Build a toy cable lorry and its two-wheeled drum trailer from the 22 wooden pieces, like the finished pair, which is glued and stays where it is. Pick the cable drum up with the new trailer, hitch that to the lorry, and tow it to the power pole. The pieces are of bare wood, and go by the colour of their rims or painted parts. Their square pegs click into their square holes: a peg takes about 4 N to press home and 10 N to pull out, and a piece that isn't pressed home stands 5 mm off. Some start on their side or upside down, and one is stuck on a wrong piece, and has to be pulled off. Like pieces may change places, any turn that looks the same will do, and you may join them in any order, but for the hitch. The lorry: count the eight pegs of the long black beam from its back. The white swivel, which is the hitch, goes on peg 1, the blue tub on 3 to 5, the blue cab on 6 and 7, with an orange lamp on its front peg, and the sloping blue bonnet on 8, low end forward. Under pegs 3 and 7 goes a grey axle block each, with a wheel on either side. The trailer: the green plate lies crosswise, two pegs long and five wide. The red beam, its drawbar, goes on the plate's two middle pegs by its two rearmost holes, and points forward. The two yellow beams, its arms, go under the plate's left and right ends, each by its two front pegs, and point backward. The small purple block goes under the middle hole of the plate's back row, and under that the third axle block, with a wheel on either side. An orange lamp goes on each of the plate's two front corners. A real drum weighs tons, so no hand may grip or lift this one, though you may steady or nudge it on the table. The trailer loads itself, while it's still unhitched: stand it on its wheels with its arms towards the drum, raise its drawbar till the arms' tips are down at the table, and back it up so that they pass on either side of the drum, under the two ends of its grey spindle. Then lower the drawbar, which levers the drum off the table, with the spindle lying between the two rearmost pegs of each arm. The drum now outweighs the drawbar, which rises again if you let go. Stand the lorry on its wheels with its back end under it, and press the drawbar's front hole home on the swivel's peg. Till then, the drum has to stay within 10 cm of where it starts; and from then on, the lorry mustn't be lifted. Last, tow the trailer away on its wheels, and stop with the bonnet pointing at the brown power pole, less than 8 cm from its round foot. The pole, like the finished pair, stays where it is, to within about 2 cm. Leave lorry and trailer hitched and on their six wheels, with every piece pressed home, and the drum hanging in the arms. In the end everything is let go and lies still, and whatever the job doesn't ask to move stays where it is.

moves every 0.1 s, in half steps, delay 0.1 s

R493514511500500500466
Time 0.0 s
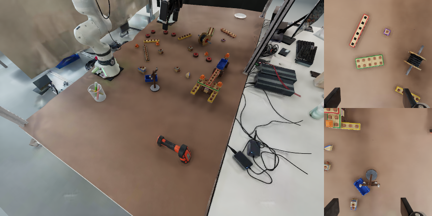C556 R506572404491600504452499413088e412527460 L634575620501600493450495414088e536525692

R487528519500502500466
R477548535501502502469
R469562550500504500479
R467556551500504500489
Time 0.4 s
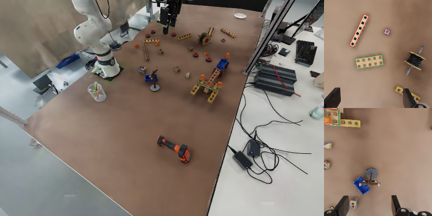C556 R504577407489599505452499412055e410526462 L634575620501600493450495414088e536525692

R462560558
R458564562500506497500
R454570564500508497500
R463554552499508496500
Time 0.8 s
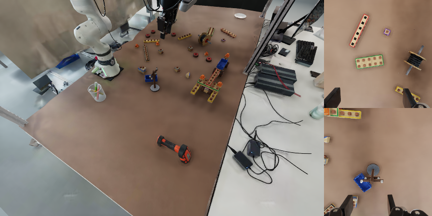C556 R500587413487599506451499413054e404525466 L634575620501600493450495414088e536525692

R464556554499508496500
R464558556499506496500
R460568562502508496500
R467554551500506497500
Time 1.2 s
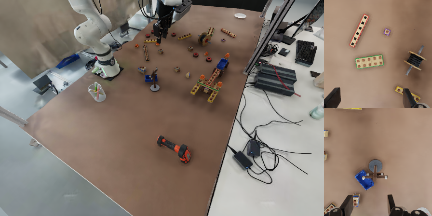C556 R495594419487599506450499413054e399523470 L634575620501600493450495414088e536525692

R467556551500506497500
R467558554499506496500
R466566559499508496500
R471552550499508496500
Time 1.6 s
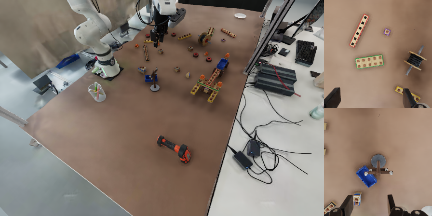C556 R491603425486599507449499414054e394523473 L634575620501600493450495414088e536525692

R470556551499508496500
R471558553499508496500
R468566558499508496500
R474552547499506496500
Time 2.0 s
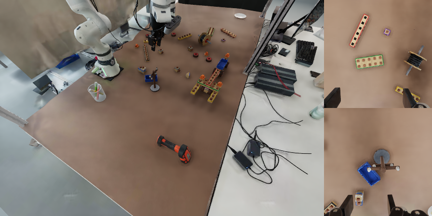C556 R487613432485599508448499415054e390523476 L634575620501600493450495414088e536525692

R473554549499506496500
R473556552499506496500
R469564557500508497500
R474552547500508497500
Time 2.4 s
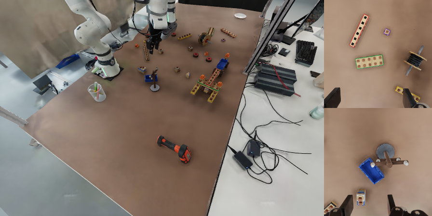C556 R483622438485598509447499415054e387523478 L634575620501600493450495414088e536525692

R473554549500508497500
R471556550499508496500
R468562555499506496500
R473548546499506496500
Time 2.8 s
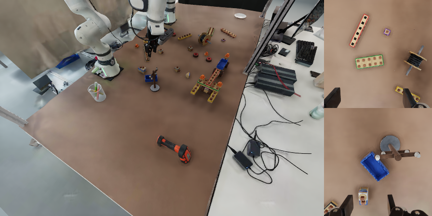C556 R479633446484598510445499416054e385523479 L634575620501600493450495414088e536525692

R470550548499506496500
R469552550499508496500
R464560556499508496500
R470546546499508496500
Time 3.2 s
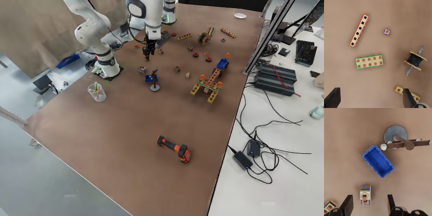C556 R475640451483598511445500417054e383523480 L634575620501600493450495414088e536525692

R469548547497506497500
R467550548499508496500
R465560555500508497500
R472546544499506496500
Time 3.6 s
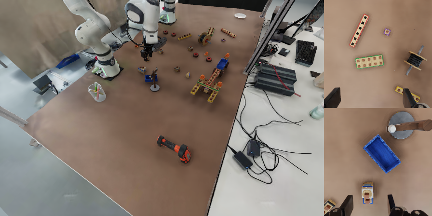C556 R469650459483598512443500418054e382523481 L634575620501600493450495414088e536525692

R469550544497506497500
R469548544497508497500
R469548544499508498500
R477536535499506498500
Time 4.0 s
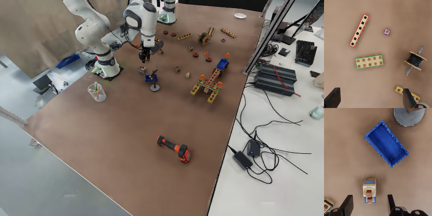C556 R465657464482598512442500418054e382523482 L634575620501600493450495414088e536525692

R480530529497506497500
R488526526499506496500
R489526525499506496500
R490524522500506497500
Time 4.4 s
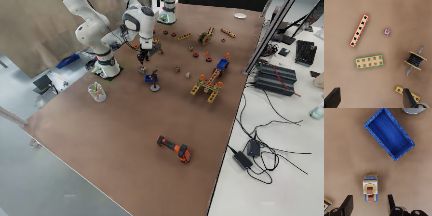C556 R462662468482598513442500419054e381523482 L634575620501600493450495414088e536525692

R493520519499506498500
R497514515
R500514513
R500516513
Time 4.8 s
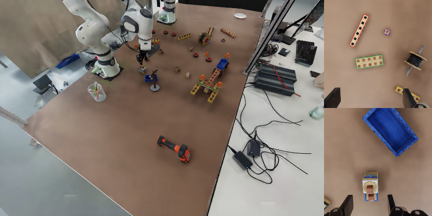C556 R460665470482598513441500419054e382523482 L634575620501600493450495414088e536525692

R500520513
R500522513
R502516512
R503510510
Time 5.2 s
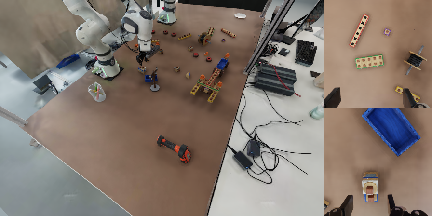C556 R459667471482598513441500419054e383523482 L634575620501600493450495414088e536525692

R505506509
R506502508
R506502508
R504502507
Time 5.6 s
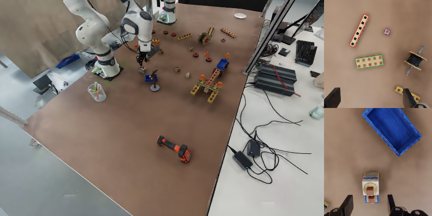C556 R459668471482598513440500420054e384523481 L634575620501600493450495414088e536525692

R501502504
hold
hold
hold
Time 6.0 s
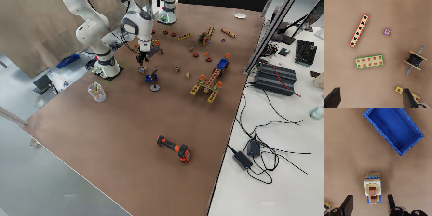C556 R459668472483598513439500420054e384523481 L634575620501600493450495414088e536525692

hold
R498510501
R495522504500498500500
R491534505
R490540506500496500500
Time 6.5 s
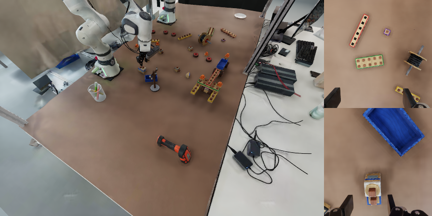C556 R459669472484598512439500421054e385523481 L634575620501600493450495414088e536525692

R490540506
R492538506
R494536508
R495532507
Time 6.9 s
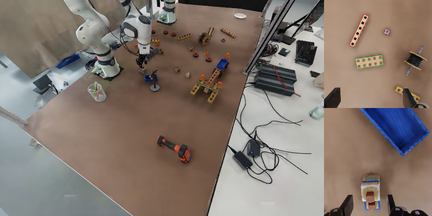C556 R458675472484598512439499420054e389523480 L634575620501600493450495414088e536525692

R497522505
R498520504
R500518503
R500514503
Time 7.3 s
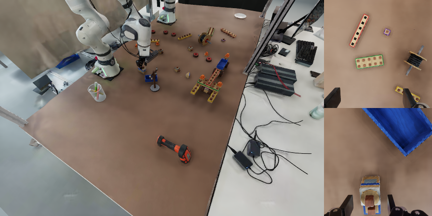C556 R457678473484598512439499420054e393523479 L634575620501600493450495414088e536525692

R497514503
R497514503
R497514503
R498514504
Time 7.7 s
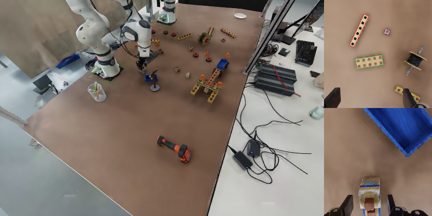C556 R457680473483598512439499421054e396523478 L634575620501600493450495414088e536525692

R500512503
R500508503
R498504501
hold
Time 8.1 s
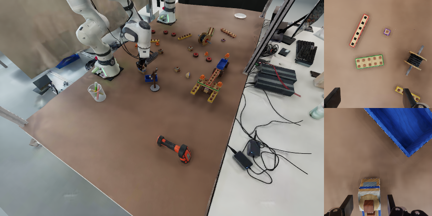C556 R456682473483598512439499421054e397523477 L634575620501600493450495414088e536525692

hold
hold
R501500502502496499460
R500500500502496499460
R500500500502496499460
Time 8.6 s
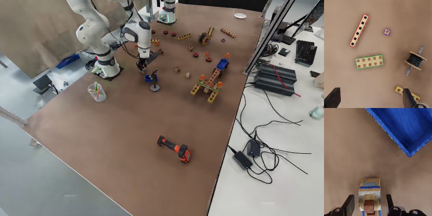C556 R456682474483598512440500420045e398523477 L634575620501600493450495414088e536525692

R500500500502498499460
R500500500500498500469
R499500498500500500470
R499500498500500500470
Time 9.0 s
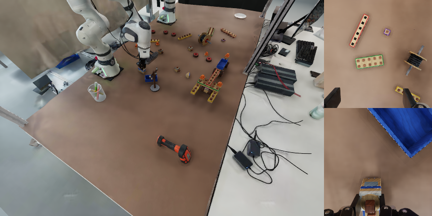C556 R457682474484598512441500419031e397523477 L634575620501600493450495414088e536525692

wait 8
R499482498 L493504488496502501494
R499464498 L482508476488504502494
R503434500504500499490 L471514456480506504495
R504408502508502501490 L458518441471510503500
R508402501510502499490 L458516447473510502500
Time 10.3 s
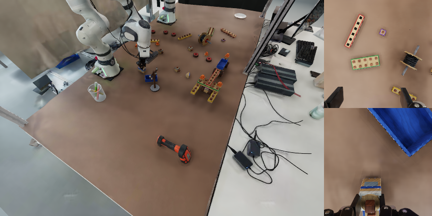C556 R457678474483598513441501419024e392523479 L632577616499599487448488415082e535525692

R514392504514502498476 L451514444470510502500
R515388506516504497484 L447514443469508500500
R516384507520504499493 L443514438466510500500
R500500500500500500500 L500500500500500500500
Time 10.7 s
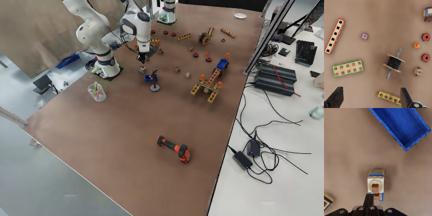C556 R458666474485597519440506420001e382523481 L627579608496597476445478419082e533524694

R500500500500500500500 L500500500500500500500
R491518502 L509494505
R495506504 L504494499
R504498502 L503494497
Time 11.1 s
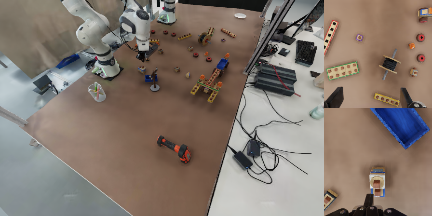C556 R458665474485597520440507420000e378524482 L626580607496596474445476420082e531524695

R506498501 L503494497
R506498501 L503494497
R506500498496502501540 L503494497
R508502494491502502540 L503496497
R505510491488504505540
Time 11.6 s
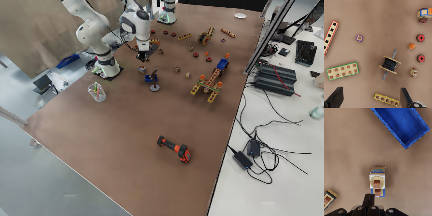C556 R458665474485597520440507420008e379524482 L626580607496596473445476420082e531524695

R504514486485506507540
R502516483485506507532
R502518483487506506522
R500520484491504505513
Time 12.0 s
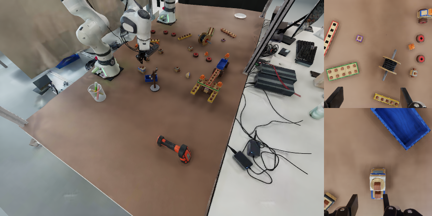C556 R459666475485598516440504420045e380524482 L627580606496596474445476420082e532524694

R498520486493504504500
R497514484494504505500
R497510484495504504500
R497506484494504502500
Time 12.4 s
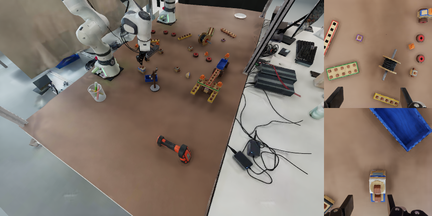C556 R459669475484598515440503420053e383523482 L627580606496596474445476420082e532524694

R499502483494504502500
R497502484494504502500
R497502484494504502500
R498502486494504502500
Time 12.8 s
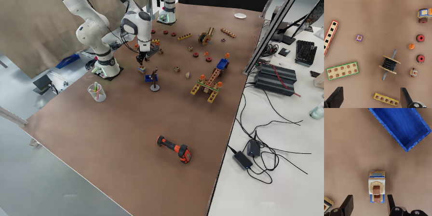C556 R459669474484598515439502421053e383523481 L627580606496596474445476420082e532524694

R498502491
R499502496
hold
hold
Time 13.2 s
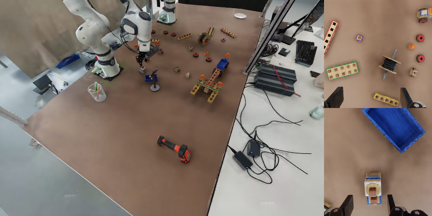C556 R458669473483598513438500421053e384523482 L627580606496596474445476420082e532524694

hold
hold
R498512501
R495526504
R492538506
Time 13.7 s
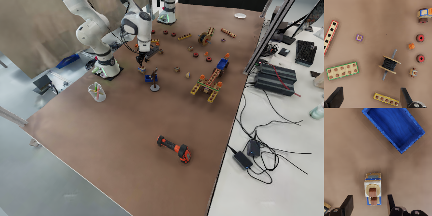C556 R459670473484598512438500421053e385523481 L627580606496596474445476420082e532524694

R488546507
R486546509
R486542509
R489530509
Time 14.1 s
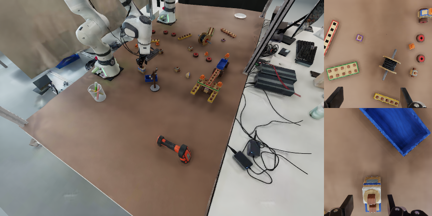C556 R458675473483598512438499421053e390523480 L627580606496596474445476420082e532524694

R491526511
R492522509
R492518509
R491518511
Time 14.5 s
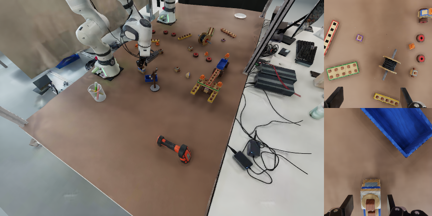C556 R458679473483598512439499421053e395523478 L627580606496596474445476420082e532524694

R491518511
R491518511
R491518511
R492512509
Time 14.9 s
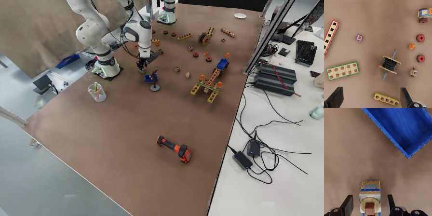C556 R457681473483598511439498421053e398523477 L627580606496596474445476420082e532524694

R492508509
R492504509
R494502508
R494500508
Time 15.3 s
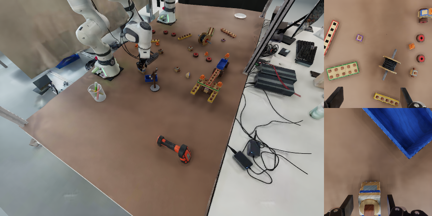C556 R457683473483598512439498421053e399523477 L627580606496596474445476420082e532524694

R494500508
R494500508
R495500507
R498498504
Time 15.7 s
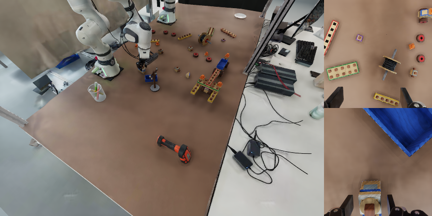C556 R456683474483598512437499422053e399523477 L627580606496596474445476420082e532524694

hold
hold
R500496497
R500496497
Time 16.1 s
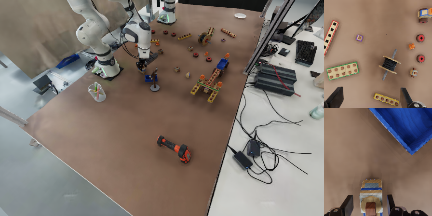C556 R456683475483598513438499422053e399523477 L627579606496596474445476420082e532524694

R500498497
R499498498
R499498498501500502460
R499500498501500502460
